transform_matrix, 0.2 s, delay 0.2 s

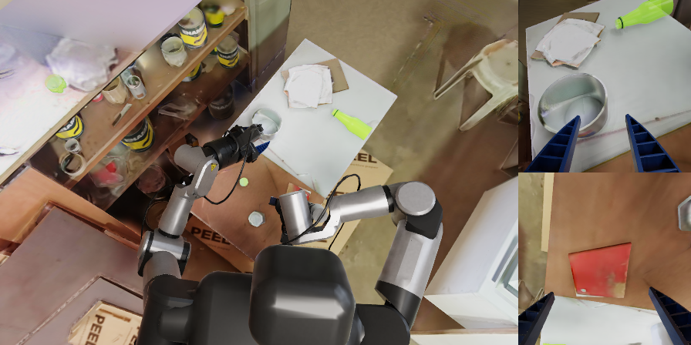R 326 -63 71, 30 -5 -95, 19 98 0, 98. L 535 61 107, 57 -62 -54, -79 -60 -13, 47. Camera 75 38 1185, 30 2 -95, 8 -100 1
right matrix: -0.935 0.193 0.298 0.326 0.185 0.981 -0.055 -0.063 -0.303 0.004 -0.953 0.071; gripper: 0.098
left matrix: 0.247 -0.787 0.566 0.535 -0.502 -0.603 -0.619 0.061 0.829 -0.131 -0.544 0.107; gripper: 0.047

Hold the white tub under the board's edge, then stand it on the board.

right matrix: -0.933 0.206 0.296 0.325 0.199 0.978 -0.055 -0.065 -0.301 0.008 -0.953 0.041; gripper: 0.097
left matrix: 0.374 -0.786 0.491 0.578 -0.634 -0.604 -0.484 0.019 0.677 -0.130 -0.724 0.083; gripper: 0.040
